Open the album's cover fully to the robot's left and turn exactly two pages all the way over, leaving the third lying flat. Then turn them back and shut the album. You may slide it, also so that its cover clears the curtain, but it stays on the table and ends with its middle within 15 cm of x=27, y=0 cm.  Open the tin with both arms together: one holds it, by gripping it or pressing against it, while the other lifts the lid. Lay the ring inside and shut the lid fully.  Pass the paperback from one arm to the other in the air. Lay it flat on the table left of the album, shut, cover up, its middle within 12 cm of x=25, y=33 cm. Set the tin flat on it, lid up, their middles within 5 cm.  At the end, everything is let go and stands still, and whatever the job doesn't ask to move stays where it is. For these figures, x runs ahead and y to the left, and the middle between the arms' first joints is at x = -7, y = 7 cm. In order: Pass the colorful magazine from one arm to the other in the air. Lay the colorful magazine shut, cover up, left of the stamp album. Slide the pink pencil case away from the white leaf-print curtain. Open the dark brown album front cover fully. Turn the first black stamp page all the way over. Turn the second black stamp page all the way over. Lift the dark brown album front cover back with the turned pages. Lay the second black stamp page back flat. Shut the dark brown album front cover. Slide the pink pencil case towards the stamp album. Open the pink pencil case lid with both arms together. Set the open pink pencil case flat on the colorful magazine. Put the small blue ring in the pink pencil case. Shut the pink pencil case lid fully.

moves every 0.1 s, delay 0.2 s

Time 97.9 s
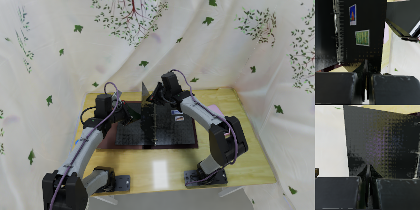C556 R482682382441557557568573497000 L477683358564552556562421502000

L463520494502503507500
L457528494501503508500
R500500499500499500500 L456535494501504509500
R499499498500498501500 L457541495500504509500
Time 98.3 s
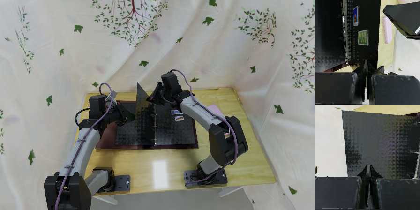C556 R482682382441557557568573497000 L468685359562552558565424499000

R506499498500497503500 L461548495499504509500
R513499497500496505500 L463551496499504508500
R522499496500496507500 L468552496499504508500
R530496498501496509500 L471552498500503507500
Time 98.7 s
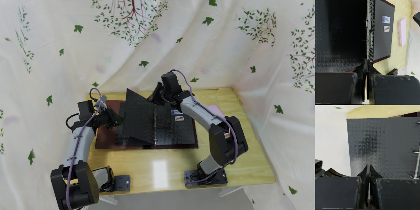C556 R483682382440557556567574497000 L453696359556557560571430500000

R533495499503495510500 L479548499502503507500
R533495499503495510500 L484544499502503506500
R532496498503495510500 L488537498502504505500
R530496498503495509500 L488533497501504504500
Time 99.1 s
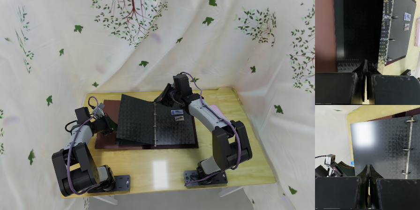C556 R494684382438554557562578494000 L445711358553563557575434503000

R524496498503495508500 L483525495500503502500
R519496499503496506500 L480519493499503501500
R509496497503496504500 L476510493498502501514
R503496496503495503500 L475502493498502502505
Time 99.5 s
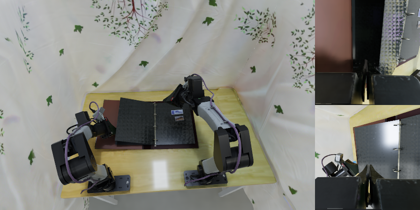C556 R504685383435550558556582492000 L441720357552565556577436502000

R500495496503495502500 L475494493498502505514
R500495497503496502500 L477494489496502506509
R501496497503497502500 L482493486495502507527
R501496498503497502500 L484492485496502508518
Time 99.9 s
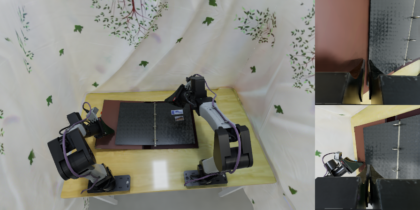C556 R506685383433548557555583493000 L432719358549565558580440501011

R501497498502498501500 L485492484496501509528
R500498499 L484492485497501510518
L482496486497501511527
L481499486497501511517
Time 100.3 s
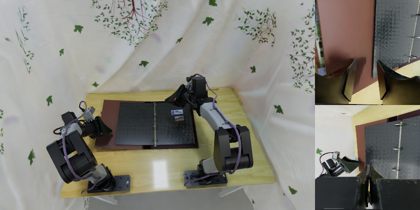C556 R506684382432546557554584496000 L427717355544569558584446500044

L481503485497500510527
L482504486497500509518
L485504487497500508511
L488507487496500507500
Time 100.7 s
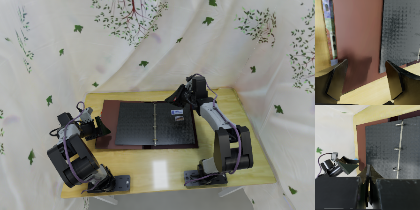C556 R506684382431546556554584497000 L422716353538572558589454500077

L491506489496499505500
L495506490495499503500
L497505491496500501500
L498505491496500501500
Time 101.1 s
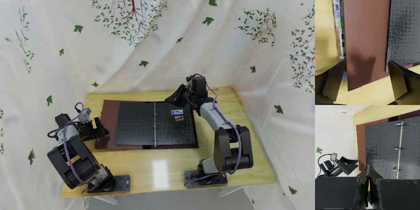C556 R506684382431546556554584497000 L419716352533574559591459500083

L499504491496500500500
L499504492496499500500
L500503493497500499500
L501503495
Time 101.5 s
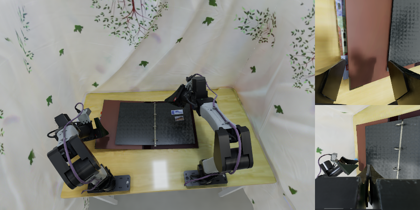C556 R506684382431546556554584497000 L418717352532575558592460500083

L501502496
L501501498
hold
hold
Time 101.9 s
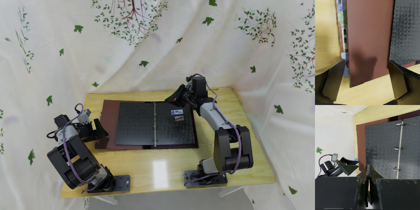C556 R506684382431546556554584497000 L418717350532576557592460501083

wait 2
L499501501500500500500
L498502502501500501500
L498506502
L498511501
L499514499500499500500
L499516498
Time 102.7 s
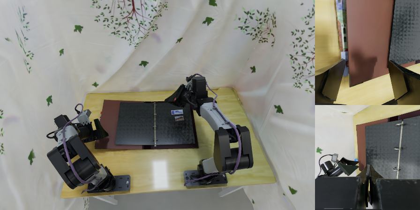C556 R506684382431546556554584497000 L419717350533576556592460501083

L499511500
L500507502501499501500
L504504503
L509503503
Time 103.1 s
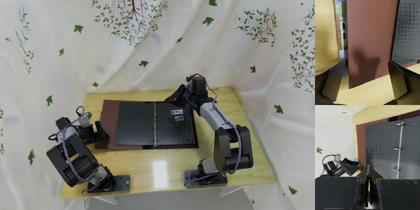C556 R506684382431546556554584497000 L419721348534577555591458502083

L512502501501499500500
L516500499500500499500
L515495498499500497500
L513490498499500495500
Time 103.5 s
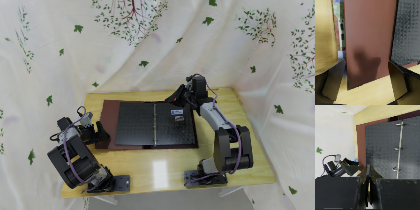C556 R506684382431546556554584497000 L421721348533576555591459502083

L510484498499499494500
L511476498499499492500
L512469498500499490500
L514464498500499488500
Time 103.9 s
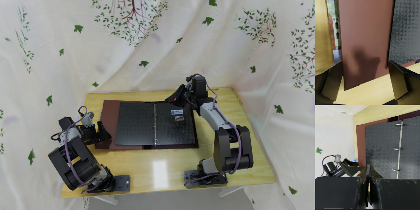C556 R506684382431546556554584497000 L422720348534577554591458502083

L517457498500499486487
L520450498500498485487
L525442499501498484481
L530436500502498483489
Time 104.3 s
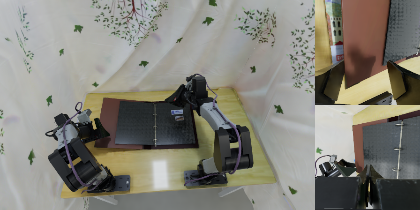C556 R506684382431546557554584497000 L422712348537576553589454504076

L534433502502497482482
L537433503502497482488
L541436504501496485483
L543439505502496487490
